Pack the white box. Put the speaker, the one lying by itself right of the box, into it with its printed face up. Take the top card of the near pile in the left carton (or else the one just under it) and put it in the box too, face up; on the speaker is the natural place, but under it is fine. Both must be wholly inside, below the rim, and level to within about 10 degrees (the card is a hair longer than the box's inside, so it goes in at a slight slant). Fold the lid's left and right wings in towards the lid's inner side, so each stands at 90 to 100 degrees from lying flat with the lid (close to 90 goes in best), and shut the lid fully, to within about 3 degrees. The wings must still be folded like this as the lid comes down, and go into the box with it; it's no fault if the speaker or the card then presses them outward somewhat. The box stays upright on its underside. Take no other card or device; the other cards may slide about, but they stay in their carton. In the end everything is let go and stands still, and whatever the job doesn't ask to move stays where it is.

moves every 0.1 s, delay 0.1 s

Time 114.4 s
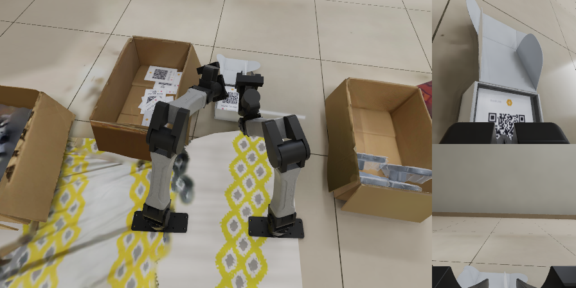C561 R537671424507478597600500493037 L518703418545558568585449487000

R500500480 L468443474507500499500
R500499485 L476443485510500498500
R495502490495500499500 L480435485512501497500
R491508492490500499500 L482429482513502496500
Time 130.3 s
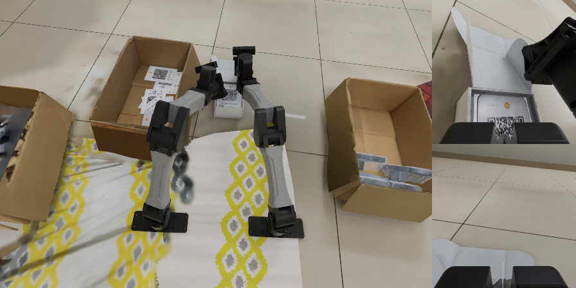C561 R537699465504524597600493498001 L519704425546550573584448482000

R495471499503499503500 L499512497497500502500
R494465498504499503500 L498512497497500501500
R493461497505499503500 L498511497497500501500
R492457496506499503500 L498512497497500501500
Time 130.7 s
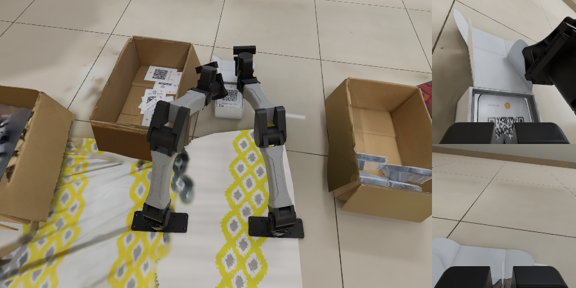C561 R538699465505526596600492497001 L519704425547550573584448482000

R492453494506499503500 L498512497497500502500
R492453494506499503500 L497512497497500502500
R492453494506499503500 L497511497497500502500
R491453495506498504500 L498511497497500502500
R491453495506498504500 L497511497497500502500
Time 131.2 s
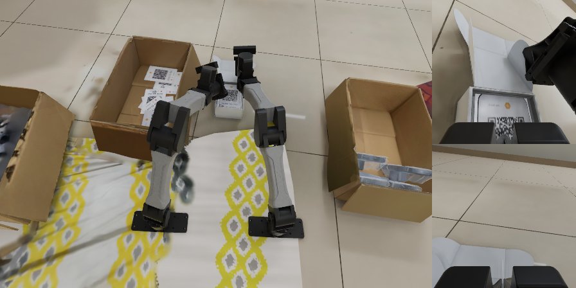C561 R539699464506527596600491496001 L519704425547550573583448482000

R491454496507498504500 L497511497497500502500
R490456497507498503500 L497511497
R490459498507497503500 L497511498
R491465499506497503500 L496511498497500502500
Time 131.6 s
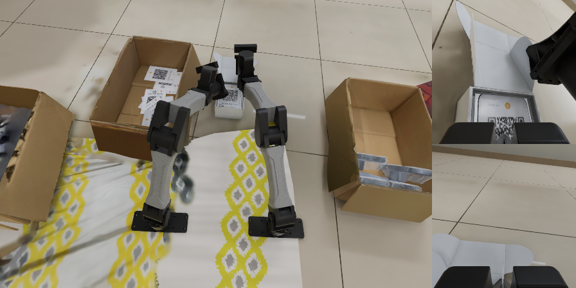C561 R539694463507525597600493495001 L520704425547550573583448482000

R493477500505497502500 L496511497497500502500
R495492501502498501500 L496511497498500502500
R497505501 L496512496497500502500
R499518500497500499500 L496512496497500502500
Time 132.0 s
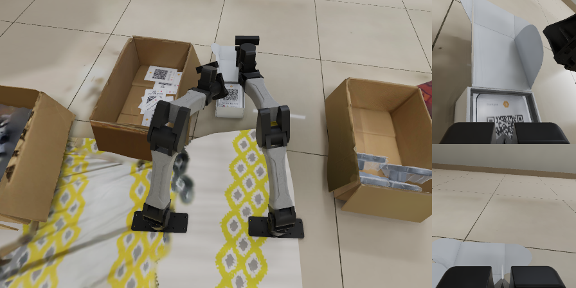C561 R537681463504517598600496496000 L520703425547549573583448482000

R499525501496500499500 L496512496497500502500
R500525501495500499500 L496512496497500502500
R500524501496500499500 L496511496497500502500
R500523501496500499500 L496512496497500502500
R500522501496500499500 L496512496497500502500
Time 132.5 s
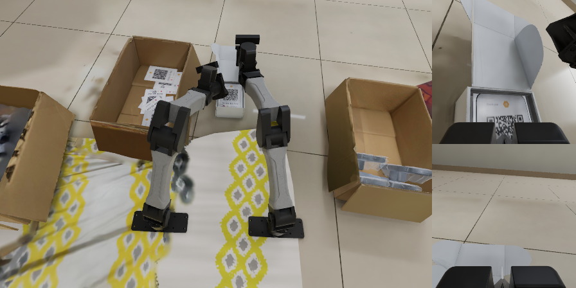C561 R537681463505518598600496496000 L520704425547549573583448482000

R500522501496500499500 L496512496497500502500
R500519501497500499500 L496512496497500502500
R500511501 L496512496497500502500
R500504500 L496512496497500502500
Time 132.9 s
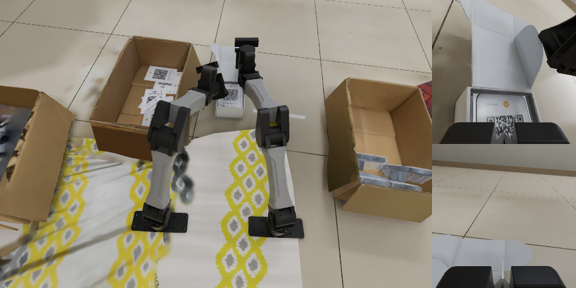C561 R537686464505520598600495496000 L520704425547549573583448482000

R500503500 L496512496497500502500
R500503500 L496512496497500502500
R500503500 L496512496497500502500
R500503500 L496512496497500502500
R500503500 L496512496497500502500
R500503500 L496512496497500502500
R501503500 L496512496497500502500
R501502500 L496511496497500502500
R500502500 L496512496497500502500
R500502500 L496512496497500502500
L496511496497500502500
L496512496497500502500
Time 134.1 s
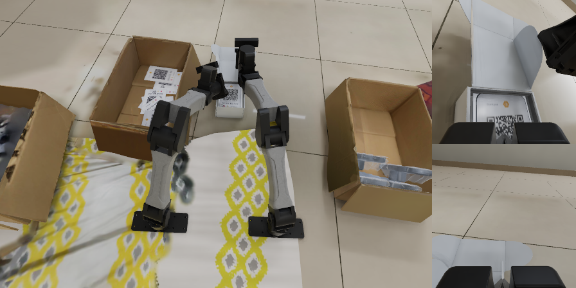C561 R537686464505520598600495496000 L520704425547549573583448482000

L496512496497500502500
R500501499500500500522 L496511496497500502500
R500501499500500500522 L496512496497500502500
R500498500501500500511 L496512496497500502500
R500493500 L496512496497500502500
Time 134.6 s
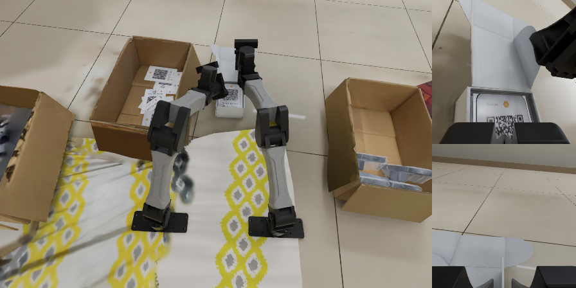C561 R537689464505522597600494496024 L520704425547549573583448482000

R500491500 L496511496497500502500
R500492500 L496512496497500502500
R500492500 L496511496497500502500
R500493500 L496512496497500502500
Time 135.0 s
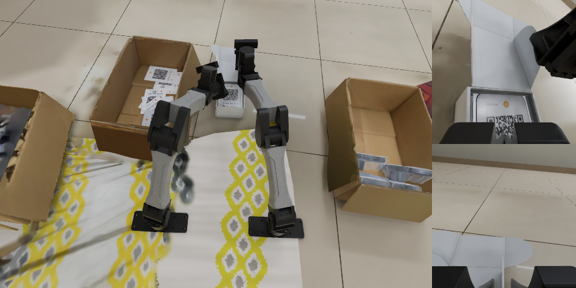C561 R537689464505522598600494496022 L520704425547549573583448482000

R500497500 L496511496497500502500
R501502500 L496512496497500502500
R501502500 L496511496497500502500
R500504500 L496512496497500502500
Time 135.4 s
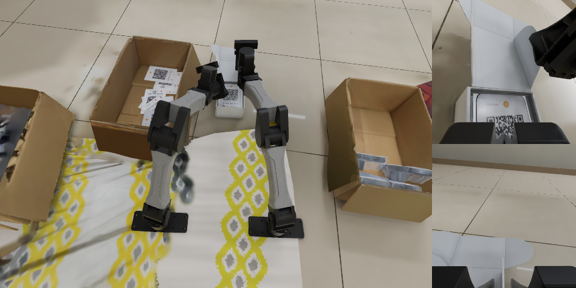C561 R537690464505521598600495496022 L520704425547549573583448482000

R500503501500500499500 L496512496497500502500
R500506501 L496512496497500502500
R500509501 L496511496497500502500
R500512501 L496512496497500502500
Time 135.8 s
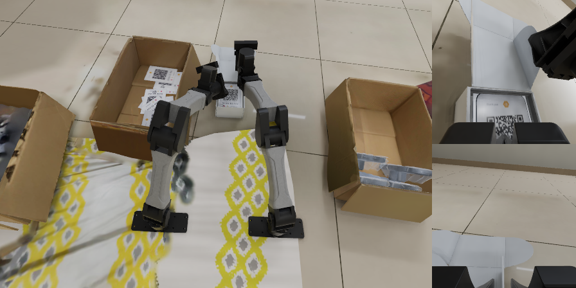C561 R537689464505520598600494496022 L520704425547549573583448482000

R500516501 L496511496497500502500
R500516501 L496511496497500502500
R500515501 L496512496497500502500
R500514501 L496512496497500502500
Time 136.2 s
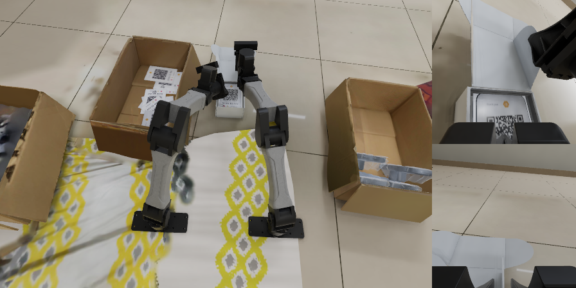C561 R537690464505519598600494497022 L520704425547549573583448482000

R499514500 L496511496497500502500
R499513500 L496511496497500502500
R500513500 L496511496497500502500
R500512500 L496512496497500502500
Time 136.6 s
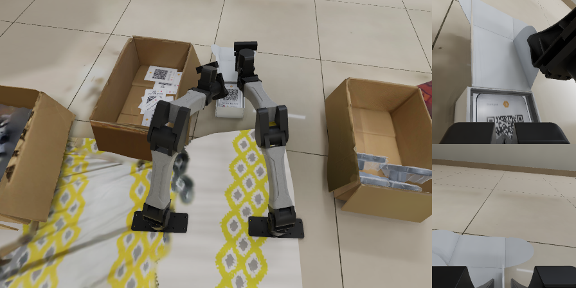C561 R537691464505520598600494497022 L520704425547549573583448482000

R500508500 L496511496497500502500
R500504500 L496511496497500502500
L496512496497500502500
L496511496497500502500
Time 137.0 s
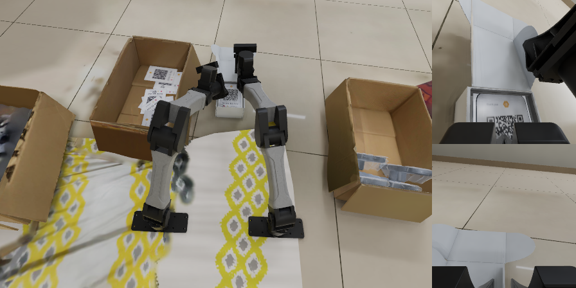C561 R537694464505521598600494497022 L520704425547549573583448482000

L496511496497500502500
L496511496497500502500
L496512496497500502500
L496511496497500502500
L496511496497500502500
L496511496497500502500
L496511496497500502500
L496511496497500502500
R500498500501500499493 L496512496497500502500
R500498500501500499493 L496511496497500502500
R500499500500500499490 L496511496497500502500
R500499500500500500492 L496511496497500502500
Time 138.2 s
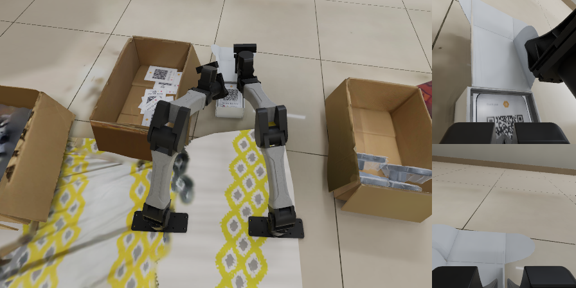C561 R537694464505521598600493497005 L520704425547549573583448482000

R500498500500500500494 L496511496497500502500
L496511496497500502500
L496511496497500502500
L496511496497500502500
L496511496497500502500
L496511496497500502500
L496512496497500502500
L496511496497500502500
R500492498 L496511496497500502500
R500487496 L496511496497500502500
R500481492500501501500 L496512496497500502500
R500476489 L496512496497500502500
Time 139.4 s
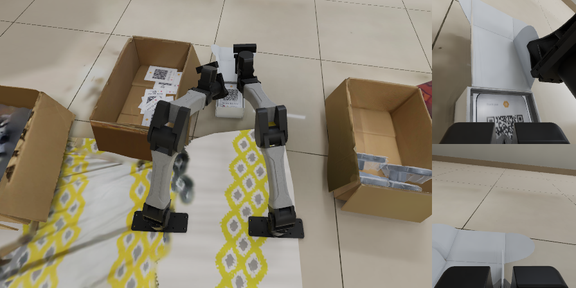C561 R538694464505521598600492497001 L520704425547549573583448482000

R500472486501502501500 L496512496497500502500
R500469483502503501500 L495511496497500502500
R497466481503502501500 L494512497497499502500
R495464480503501502500 L493511498498499502500
